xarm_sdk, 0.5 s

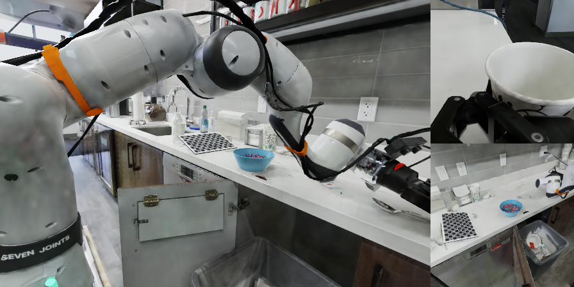R 667 -476 73, -17 -95 -25, -98 18 2, 79. Camera 14 -430 290, 63 74 -21, 77 -64 3
arm.set_servo_cartesian([667.0, -476.3, 73.4, 175.9, -75.6, -96.2])
arm.set_gripper_position(764)

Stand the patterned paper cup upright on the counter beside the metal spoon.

arm.set_servo_cartesian([666.0, -475.9, 75.3, 175.5, -75.4, -95.8])
arm.set_gripper_position(760)
